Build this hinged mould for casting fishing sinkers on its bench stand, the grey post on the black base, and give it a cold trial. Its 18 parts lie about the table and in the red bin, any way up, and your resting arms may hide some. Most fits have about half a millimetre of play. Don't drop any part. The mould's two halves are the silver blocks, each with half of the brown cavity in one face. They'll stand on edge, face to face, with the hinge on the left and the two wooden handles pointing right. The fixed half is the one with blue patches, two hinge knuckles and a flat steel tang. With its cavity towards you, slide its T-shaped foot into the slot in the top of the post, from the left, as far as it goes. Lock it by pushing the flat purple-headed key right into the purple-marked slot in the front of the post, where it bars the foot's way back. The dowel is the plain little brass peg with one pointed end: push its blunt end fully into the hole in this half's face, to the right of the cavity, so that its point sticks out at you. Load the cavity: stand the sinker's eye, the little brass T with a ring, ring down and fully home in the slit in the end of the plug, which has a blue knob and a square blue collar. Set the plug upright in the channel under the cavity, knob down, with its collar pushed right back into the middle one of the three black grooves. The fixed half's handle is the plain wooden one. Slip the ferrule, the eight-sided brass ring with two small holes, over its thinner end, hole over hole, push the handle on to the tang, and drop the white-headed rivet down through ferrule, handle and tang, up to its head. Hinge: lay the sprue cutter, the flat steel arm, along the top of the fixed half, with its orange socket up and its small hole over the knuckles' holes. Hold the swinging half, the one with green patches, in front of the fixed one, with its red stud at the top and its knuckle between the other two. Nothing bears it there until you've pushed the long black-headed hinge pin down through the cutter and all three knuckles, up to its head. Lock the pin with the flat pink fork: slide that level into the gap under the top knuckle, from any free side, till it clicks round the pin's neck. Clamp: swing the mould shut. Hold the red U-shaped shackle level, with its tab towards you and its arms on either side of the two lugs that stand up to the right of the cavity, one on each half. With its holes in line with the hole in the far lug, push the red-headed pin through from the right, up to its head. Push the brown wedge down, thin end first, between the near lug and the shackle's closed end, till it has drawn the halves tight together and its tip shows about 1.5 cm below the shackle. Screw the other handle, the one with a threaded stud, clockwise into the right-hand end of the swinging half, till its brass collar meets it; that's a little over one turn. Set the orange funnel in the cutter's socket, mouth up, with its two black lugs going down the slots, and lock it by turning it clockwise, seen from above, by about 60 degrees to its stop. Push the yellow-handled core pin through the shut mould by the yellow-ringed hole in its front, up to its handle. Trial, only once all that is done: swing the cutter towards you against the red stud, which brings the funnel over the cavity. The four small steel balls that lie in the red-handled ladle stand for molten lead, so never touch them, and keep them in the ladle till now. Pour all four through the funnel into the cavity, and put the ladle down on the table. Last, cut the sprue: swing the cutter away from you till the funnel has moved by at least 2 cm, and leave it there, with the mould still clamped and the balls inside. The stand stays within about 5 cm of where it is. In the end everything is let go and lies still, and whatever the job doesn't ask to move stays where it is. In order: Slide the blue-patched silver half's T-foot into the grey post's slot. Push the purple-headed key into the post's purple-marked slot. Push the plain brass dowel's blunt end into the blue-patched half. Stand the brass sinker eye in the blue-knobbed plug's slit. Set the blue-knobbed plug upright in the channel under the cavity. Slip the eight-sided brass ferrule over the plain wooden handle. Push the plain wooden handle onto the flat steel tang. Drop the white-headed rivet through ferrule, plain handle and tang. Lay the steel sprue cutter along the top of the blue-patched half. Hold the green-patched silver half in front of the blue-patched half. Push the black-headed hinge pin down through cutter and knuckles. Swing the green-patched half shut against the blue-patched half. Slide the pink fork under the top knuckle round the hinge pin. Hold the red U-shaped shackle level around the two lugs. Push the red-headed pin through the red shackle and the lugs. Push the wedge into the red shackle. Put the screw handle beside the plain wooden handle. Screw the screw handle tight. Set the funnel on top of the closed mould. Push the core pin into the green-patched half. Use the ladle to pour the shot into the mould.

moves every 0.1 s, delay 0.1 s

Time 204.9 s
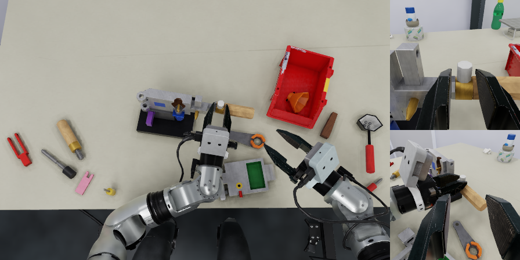C575 R531661291428511568569500573035e567631219 L508675313517500599599501483024e459680250

L500499500
hold
hold
R500500501505497495516 L499500492
R501500502510495489516 L499500484
